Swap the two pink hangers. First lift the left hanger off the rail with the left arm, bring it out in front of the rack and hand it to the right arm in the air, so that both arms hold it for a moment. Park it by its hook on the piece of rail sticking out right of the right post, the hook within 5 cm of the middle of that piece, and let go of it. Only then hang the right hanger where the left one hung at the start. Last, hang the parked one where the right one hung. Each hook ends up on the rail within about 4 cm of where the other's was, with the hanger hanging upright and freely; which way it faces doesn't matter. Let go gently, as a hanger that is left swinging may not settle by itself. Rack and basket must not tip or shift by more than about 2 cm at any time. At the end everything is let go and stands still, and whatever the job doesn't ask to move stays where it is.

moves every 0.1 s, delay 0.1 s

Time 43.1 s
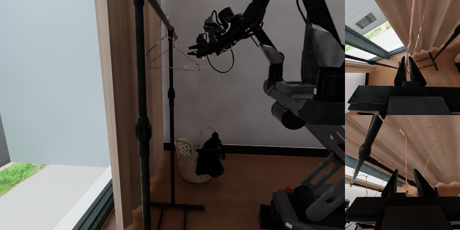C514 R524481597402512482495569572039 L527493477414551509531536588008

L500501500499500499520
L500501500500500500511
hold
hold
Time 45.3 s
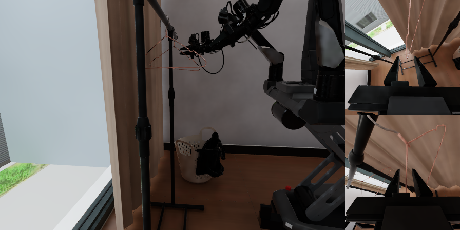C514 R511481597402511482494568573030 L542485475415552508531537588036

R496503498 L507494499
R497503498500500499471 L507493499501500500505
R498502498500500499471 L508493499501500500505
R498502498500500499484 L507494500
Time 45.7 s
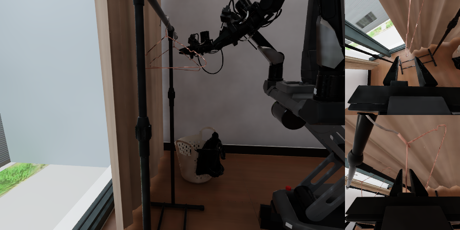C514 R510482597402512482494568573004 L545483474415552508531537588041

R498501498 L504495501
R498501498 L502497500
R499501498 L502498500
R499501498 L501498500
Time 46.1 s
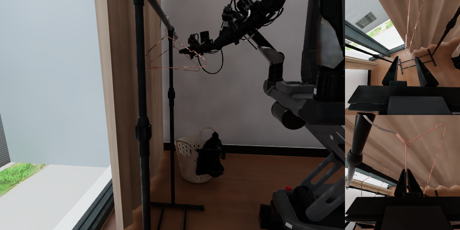C514 R510482596402512482495568573004 L546483475415552509531536588041

R499501498 L501498500
R499501498 L501498500
R499501498 L501498500
L501498500
L501498500
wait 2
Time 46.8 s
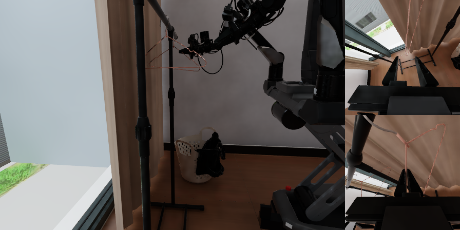C514 R510482596402512482495568573004 L546482474415552509531536588041

hold
R501495499
R503490498
R505483496
R507476495
R508470495
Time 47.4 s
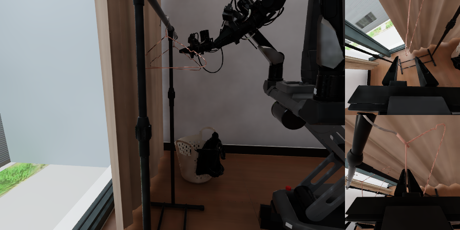C514 R511480595403514482496568573004 L546482474415552509531536588041

R509468495
R512472493
R515475491
R524480486500498501497
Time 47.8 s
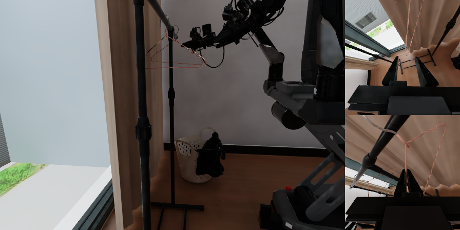C514 R514471593403513482495568573004 L546482475415552509531536588041

R531484482500496501497
R523488487500497502497
R525488487500496502497
R530490485500495502497
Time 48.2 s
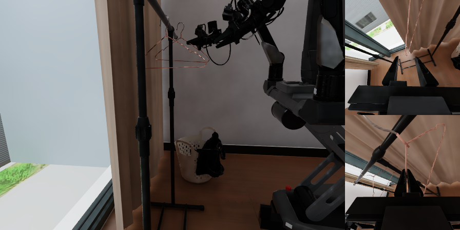C514 R523469588403514479494568573004 L546482475415552509531536588041

R537489481501494501497
R526488486501496502497
R527487488500495502497
R532488487500493502497
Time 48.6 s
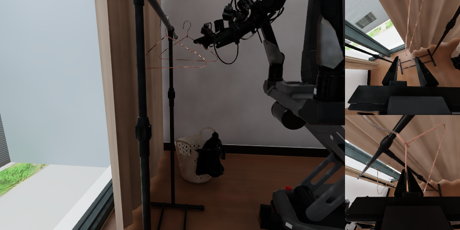C514 R534467582405514472488568572004 L546482475415552509531536588041

R538488485500492502497
R527488490500495502497
R527488491500495502497
R533489489500493502497
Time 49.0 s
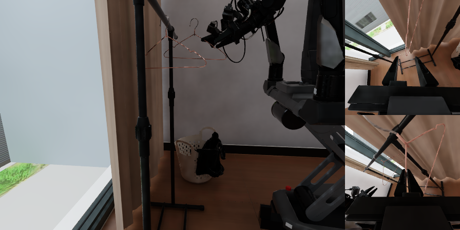C514 R545465576408514463482568571004 L546482475415552509531536588041

R539488487501492502497
R528488493501496502497
R527487491500496502497
R532489487500493501497
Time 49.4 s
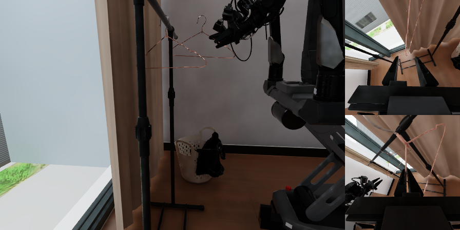C514 R555463572411513456476568569004 L546482475415552509531536588041

R537489484500492501497
R527489490500495502497
R521490483500495503497
R520492473500493502497
